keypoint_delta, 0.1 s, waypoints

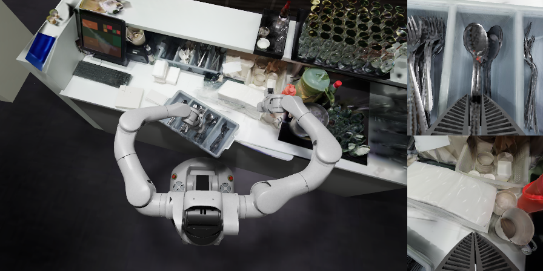R 368 1180 651, 1 91 42, 100 1 -3, 0. L -5 1311 548, 14 98 16, 86 -4 -50, 19. Camera 1393, 1 93 36, 100 -1 0

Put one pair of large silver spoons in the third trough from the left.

R500499500495501501504501500 L502506501495500505505500499
